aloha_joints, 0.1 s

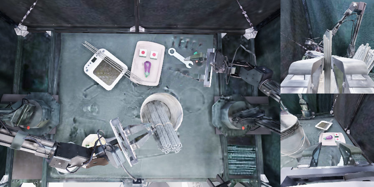R joints -71 -17 62 95 57 -132, 201 -205 164, 14 93 -34, 99 -14 1, 52. L joints -23 3 22 113 53 -115, -40 -46 322, 43 -90 3, -89 -42 -15, 10. Camera 3 -2 882, 12 -2 -99, 1 -100 2
[-0.395, 0.057, 0.391, 1.965, 0.933, -2.004, 0.20, -1.237, -0.304, 1.083, 1.657, 0.988, -2.296, 0.99]

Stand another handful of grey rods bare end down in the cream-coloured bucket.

[-0.395, 0.057, 0.390, 1.965, 0.933, -2.004, 0.83, -1.237, -0.304, 1.083, 1.657, 0.988, -2.296, 1.00]
